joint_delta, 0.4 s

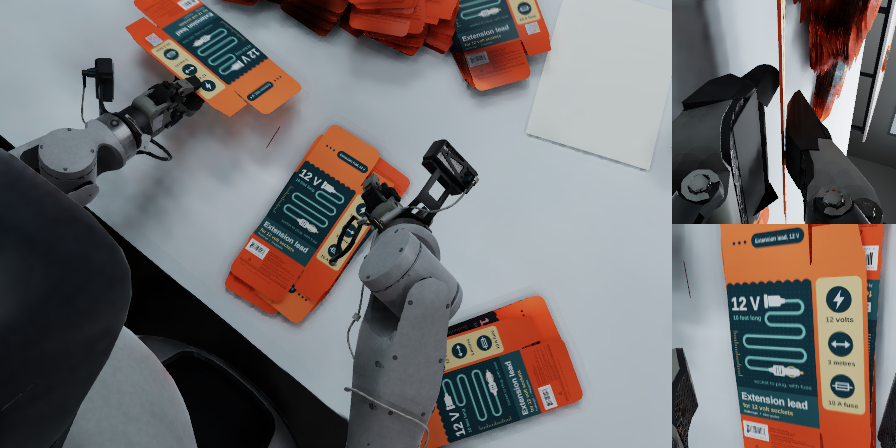R joints -64 -74 65 -104 -49 35 71, 472 -74 184, 47 41 -78, 0 -89 -46, 79. L joints 97 -65 -77 -93 -25 2 9, 453 296 92, 92 -5 -38, 38 -3 93, 2. Camera 194 -196 1210, 19 15 -97, 62 -78 0

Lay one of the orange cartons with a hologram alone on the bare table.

R502503497501506502497501 L478461500573523476488513
